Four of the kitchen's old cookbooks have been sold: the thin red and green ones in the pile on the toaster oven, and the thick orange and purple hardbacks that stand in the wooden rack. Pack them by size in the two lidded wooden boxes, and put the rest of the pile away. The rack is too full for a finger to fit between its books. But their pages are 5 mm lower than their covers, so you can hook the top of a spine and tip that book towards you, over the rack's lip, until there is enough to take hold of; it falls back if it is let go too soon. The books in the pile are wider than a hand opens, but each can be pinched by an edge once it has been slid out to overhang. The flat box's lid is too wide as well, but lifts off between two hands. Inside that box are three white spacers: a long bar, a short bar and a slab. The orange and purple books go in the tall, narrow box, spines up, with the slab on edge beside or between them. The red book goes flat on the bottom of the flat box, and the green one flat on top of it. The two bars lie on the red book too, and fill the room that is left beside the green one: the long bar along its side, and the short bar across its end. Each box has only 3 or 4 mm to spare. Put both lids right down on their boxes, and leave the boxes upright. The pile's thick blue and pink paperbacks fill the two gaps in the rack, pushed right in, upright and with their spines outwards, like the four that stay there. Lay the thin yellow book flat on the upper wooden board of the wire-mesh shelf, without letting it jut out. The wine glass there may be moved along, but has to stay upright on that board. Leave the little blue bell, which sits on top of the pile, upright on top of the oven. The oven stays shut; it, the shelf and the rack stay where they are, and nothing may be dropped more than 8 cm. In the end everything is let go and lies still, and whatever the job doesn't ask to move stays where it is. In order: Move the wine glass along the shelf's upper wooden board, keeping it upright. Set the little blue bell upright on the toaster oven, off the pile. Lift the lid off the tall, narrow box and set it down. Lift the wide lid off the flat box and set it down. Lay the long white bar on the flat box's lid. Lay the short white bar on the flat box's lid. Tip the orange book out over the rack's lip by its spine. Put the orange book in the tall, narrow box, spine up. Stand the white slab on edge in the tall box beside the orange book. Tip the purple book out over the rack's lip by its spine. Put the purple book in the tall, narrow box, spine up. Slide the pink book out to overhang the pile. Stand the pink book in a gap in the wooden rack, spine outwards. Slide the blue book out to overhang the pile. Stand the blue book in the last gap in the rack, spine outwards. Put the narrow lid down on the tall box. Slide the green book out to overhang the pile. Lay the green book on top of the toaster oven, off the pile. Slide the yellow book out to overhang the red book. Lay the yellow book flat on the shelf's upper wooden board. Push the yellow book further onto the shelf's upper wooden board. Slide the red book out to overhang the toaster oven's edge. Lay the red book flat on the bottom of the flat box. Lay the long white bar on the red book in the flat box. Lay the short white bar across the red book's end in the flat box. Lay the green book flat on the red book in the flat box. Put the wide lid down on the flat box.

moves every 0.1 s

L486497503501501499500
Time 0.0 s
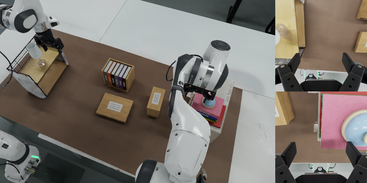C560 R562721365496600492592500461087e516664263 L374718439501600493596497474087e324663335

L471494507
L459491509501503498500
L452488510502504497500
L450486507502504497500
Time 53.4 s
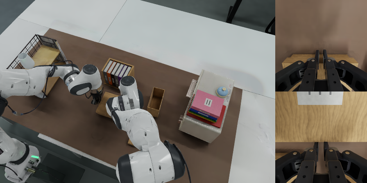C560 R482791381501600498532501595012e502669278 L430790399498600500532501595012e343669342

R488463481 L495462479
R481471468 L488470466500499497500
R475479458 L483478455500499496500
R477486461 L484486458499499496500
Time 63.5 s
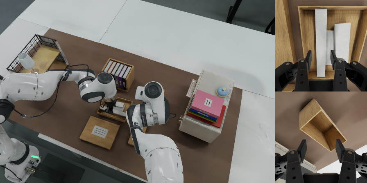C560 R517753381510594533445478580055e510661244 L453785383501600501532499595043e351672342

L502515500
L503514501
L504514501
L504514501
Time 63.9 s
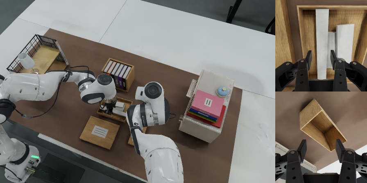C560 R517753380510594533445478580055e510661243 L453789383501600500532499595043e351672342

L504515501
L504514501
L504511501
L505508502
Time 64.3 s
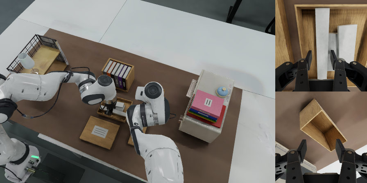C560 R517753380510594533445478580055e510661243 L453791383501600500532500595043e352673343

L505506502
L505505501
L505504501
L505505501
L505504501
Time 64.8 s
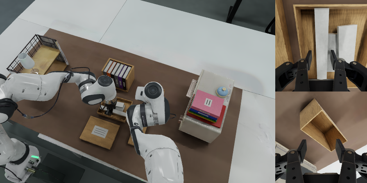C560 R517753380511594533445478581055e510661243 L453792383501600500533499595043e352673343

L505503501
L505501500
L504500501
L503499501
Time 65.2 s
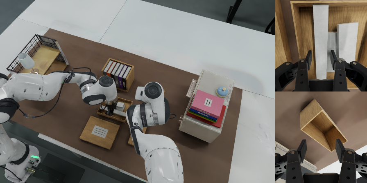C560 R517753380511594533445478581055e510661243 L454793383501600500533499594043e353674344

hold
hold
L498499500
L498499499
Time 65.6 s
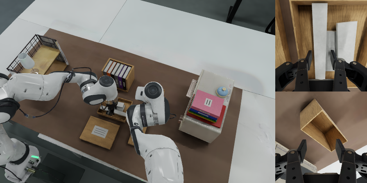C560 R517753380511594533445478581055e510661243 L454793383501600500532499595043e354674344

L498499499
L498499499
L498499499
L498499499
L498499499
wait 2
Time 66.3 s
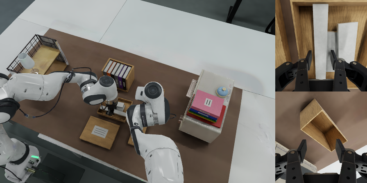C560 R517753380511594533445478581055e510661243 L454793383501600500532500595043e354674344

L499499500500500500460
L499499500500500500460
L500499500500500500460
L500499500500500500475
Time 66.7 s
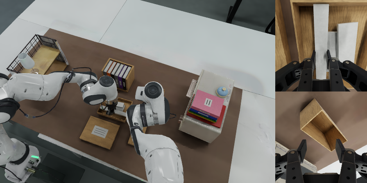C560 R517753380511594533445478581055e510661243 L454793383501600500532500595024e354674344

L500499500500500500476
L500499500500500500476
L500499500500500500476
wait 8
L499487499
L499475498
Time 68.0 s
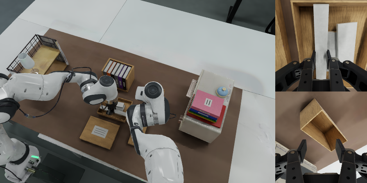C560 R517753380511594533445478581055e510661243 L454792383500600500532500595024e353674344

L493468488500499500490
L488466476499497499490
L482473463498496499490
L477481453498495498490
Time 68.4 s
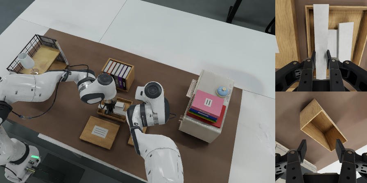C560 R517753380511594533445478581055e510661243 L453783381500600501531499595024e350671340

L474489453498495499490
L470499453498497499490
L470505457498499498490
L473509463
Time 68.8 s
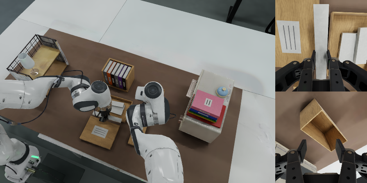C560 R517753380511594533445478581055e510661243 L446780367498600501529500596024e343667332

L478515473499501497490
L482517480499502497490
L487519485499502497490
L490518488498503497490
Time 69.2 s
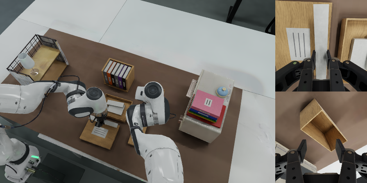C560 R517753380511594533445478581055e510661243 L440785362498600501531499595024e340665329

L493515490498503497490
L496512492498503497490
L498511493498502497490
L499512494498502497490
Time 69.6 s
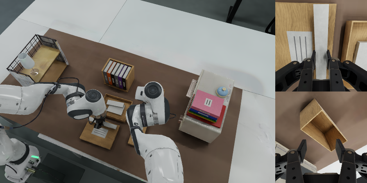C560 R517753380511594533445478581055e510661243 L439787361498600501531499595024e340665329

L500513495499502497490
L501513495499502497490
L502511495498502497490
L502509496498502497490
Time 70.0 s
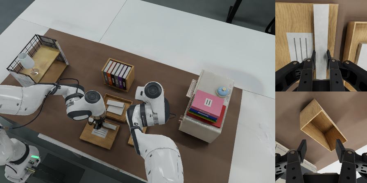C560 R517753380511594533445478581055e510661243 L438789360499600501531499595024e340665329

L503508496498502497490
L503508496498502497490
L503507496498502498490
L502507496
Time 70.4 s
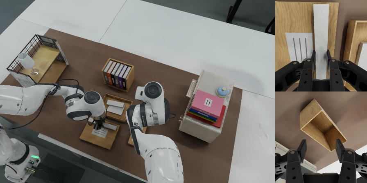C560 R517753380511594533445478581055e510661243 L439790360500600501532499595024e340665329

L502505497
L502503498
hold
hold
